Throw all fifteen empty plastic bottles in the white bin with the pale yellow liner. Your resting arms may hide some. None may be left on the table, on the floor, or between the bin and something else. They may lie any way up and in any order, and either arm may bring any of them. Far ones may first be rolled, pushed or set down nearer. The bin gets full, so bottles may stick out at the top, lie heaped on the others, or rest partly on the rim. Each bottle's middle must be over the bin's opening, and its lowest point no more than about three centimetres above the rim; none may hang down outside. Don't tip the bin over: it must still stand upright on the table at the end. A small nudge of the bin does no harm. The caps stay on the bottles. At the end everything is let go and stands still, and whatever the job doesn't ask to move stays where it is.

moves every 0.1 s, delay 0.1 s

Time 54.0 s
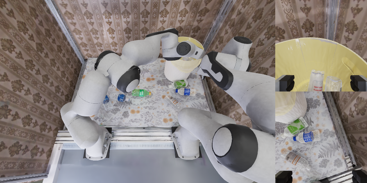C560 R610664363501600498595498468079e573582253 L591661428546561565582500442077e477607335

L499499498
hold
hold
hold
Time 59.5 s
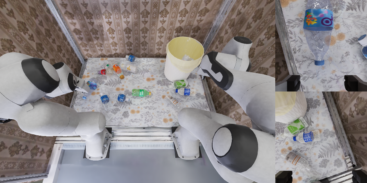C560 R610664363501600498595498468079e573582253 L386706367500600500597499475060e417572293

L499501501
hold
L503499500
L503498500
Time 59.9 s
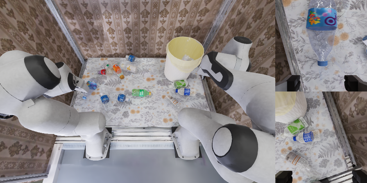C560 R610664363501600498595498468079e573582253 L384707367499600499597500475060e417572295

L503498500
L503498500
L503498500
L503498500
L503498500
L503498500
L503498499
L503499499
L502500498
L502500498
L502501498
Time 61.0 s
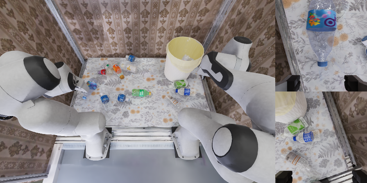C560 R610664363501600498595498468079e573582253 L384706367500600500597500474060e417572295

hold
hold
hold
hold
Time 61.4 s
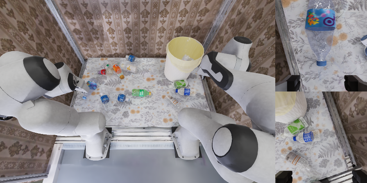C560 R610664363501600498595498468079e573582253 L385707367500600500597500474060e417572295

hold
L499509501
L499518501
L498534501
L497548501
L494558500
L491563499498500502500
